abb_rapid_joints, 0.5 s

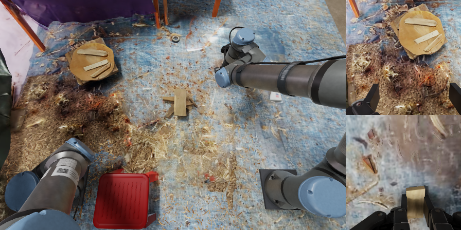R joints -59 -124 -104 -41 90 31, 582 -279 20, 0 0 -100, -1 -100 0, 23. L joints -44 -54 -111 -85 72 40, 370 542 472, 45 1 -89, 4 -100 1, 88. Camera 73 0 821, 33 1 -95, 2 -100 -1
T_ROB_R: MoveAbsJ [-59.2,-124.5,-104.4,-40.8,89.9,30.7], vmax, fine, tool0;
T_ROB_R: g_MoveTo 22.7;
T_ROB_L: MoveAbsJ [-44.0,-54.2,-110.8,-85.2,71.5,39.9], vmax, fine, tool0;
T_ROB_L: g_MoveTo 87.5;

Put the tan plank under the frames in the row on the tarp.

T_ROB_R: MoveAbsJ [-59.2,-123.4,-104.4,-41.9,89.9,31.2], vmax, fine, tool0;
T_ROB_R: g_MoveTo 34.2;
